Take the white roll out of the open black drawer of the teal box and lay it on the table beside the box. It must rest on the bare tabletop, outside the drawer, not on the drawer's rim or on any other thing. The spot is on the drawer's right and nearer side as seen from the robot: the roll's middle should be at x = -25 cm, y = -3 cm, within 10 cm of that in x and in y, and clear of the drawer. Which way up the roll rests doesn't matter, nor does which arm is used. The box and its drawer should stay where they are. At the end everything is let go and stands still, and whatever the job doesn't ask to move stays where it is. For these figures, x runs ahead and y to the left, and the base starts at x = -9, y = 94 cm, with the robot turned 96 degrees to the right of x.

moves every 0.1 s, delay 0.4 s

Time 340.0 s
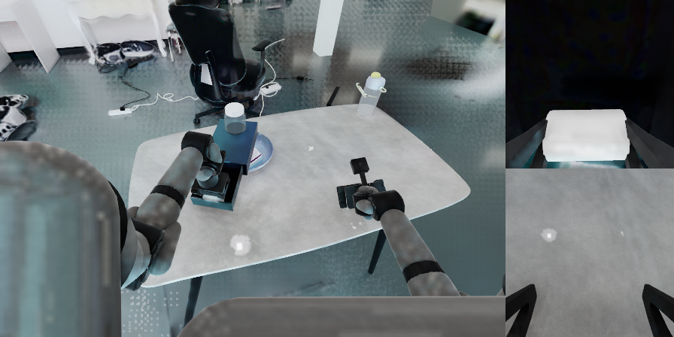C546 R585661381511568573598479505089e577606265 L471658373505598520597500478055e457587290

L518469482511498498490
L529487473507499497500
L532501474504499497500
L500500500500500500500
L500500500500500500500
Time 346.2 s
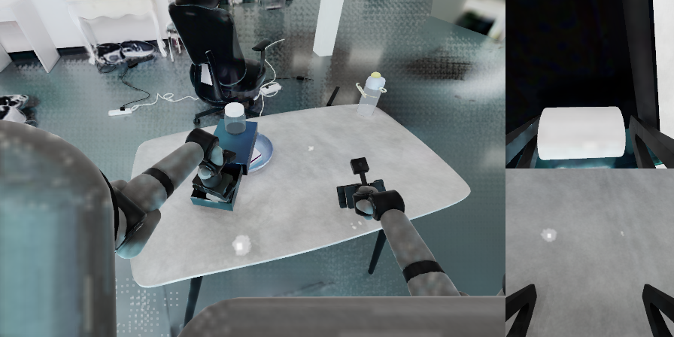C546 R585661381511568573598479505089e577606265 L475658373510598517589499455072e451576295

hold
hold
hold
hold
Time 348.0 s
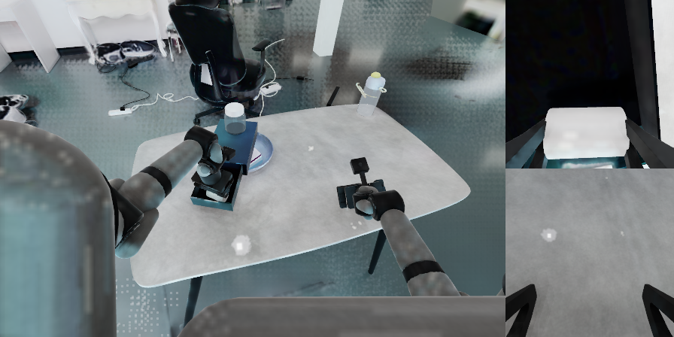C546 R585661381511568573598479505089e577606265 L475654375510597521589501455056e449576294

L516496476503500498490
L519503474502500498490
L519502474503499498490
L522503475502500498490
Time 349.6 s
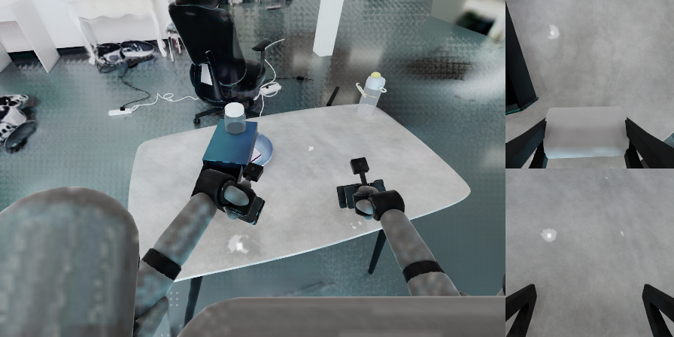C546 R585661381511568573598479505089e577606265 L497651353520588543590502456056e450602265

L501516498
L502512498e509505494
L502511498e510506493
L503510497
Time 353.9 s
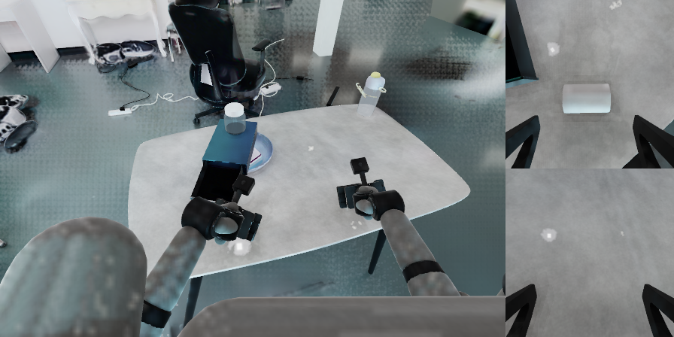C546 R585661381511568573598479505089e577606265 L494650345526581552589500455078e449607248

hold
hold
hold
hold
hold
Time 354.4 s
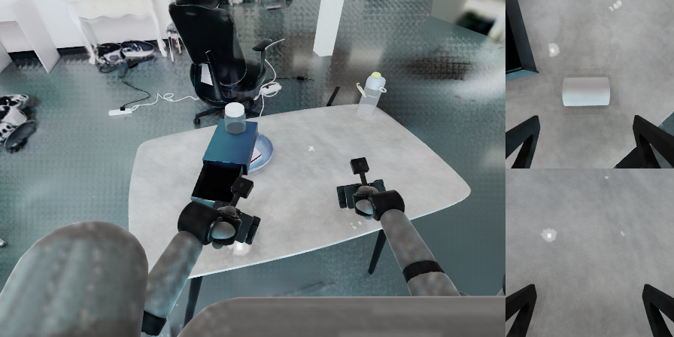C546 R585661381511568573598479505089e577606265 L493650344526581552589500455078e448607246

hold
hold
hold
hold
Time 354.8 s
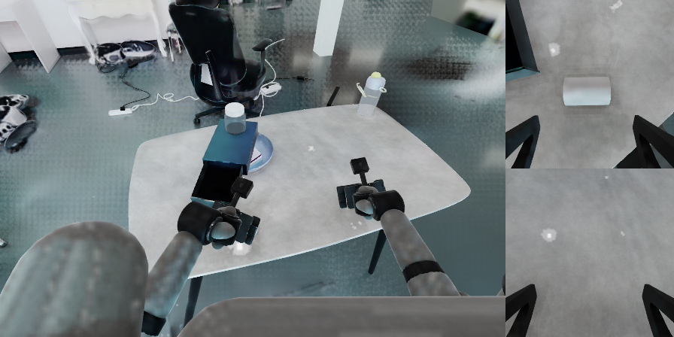C546 R585661381511568573598479505089e577606265 L493650344526581552589501455078e448607246

hold
hold
hold
hold
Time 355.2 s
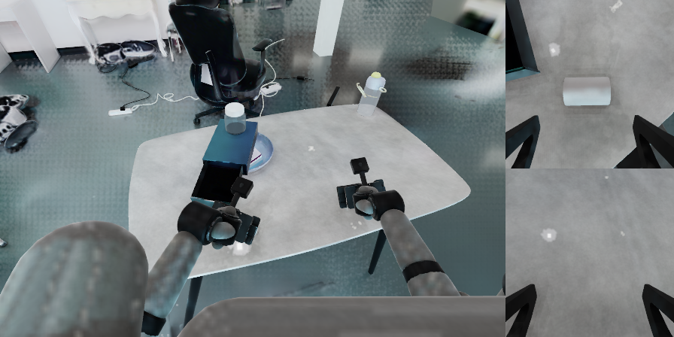C546 R585661381511568573598479505089e577606265 L493650344526581553589501455078e448607246

hold
hold
hold
hold
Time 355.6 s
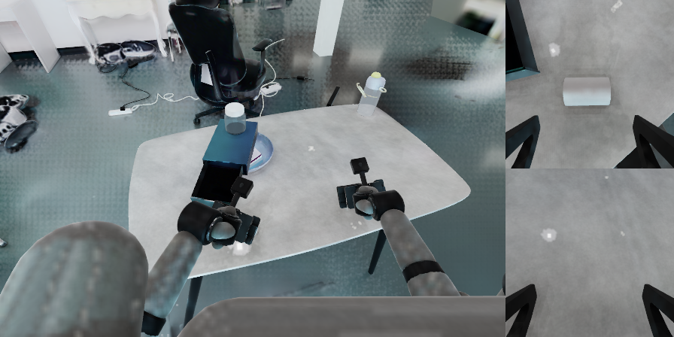C546 R585661381511568573598479505089e577606265 L493649344526581553589501455078e448607246

done
